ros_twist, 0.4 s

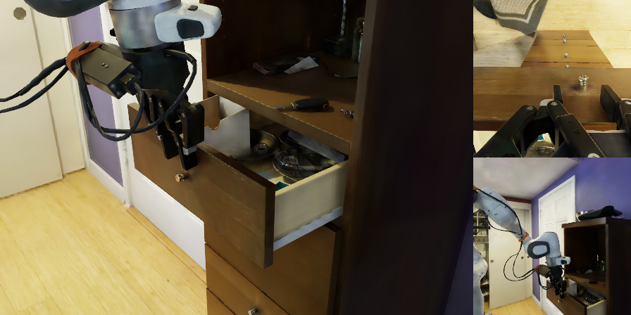R 417 -83 192, 15 -5 -99, -6 100 -6, 43. Camera 124 -642 513, 51 73 -46, 82 -57 0

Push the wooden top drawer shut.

twist: {linear: {x: 0.119, y: 0.006, z: -0.001}, angular: {x: -0.02, y: -0.17, z: 0.01}}
gripper: {position: 0.043}
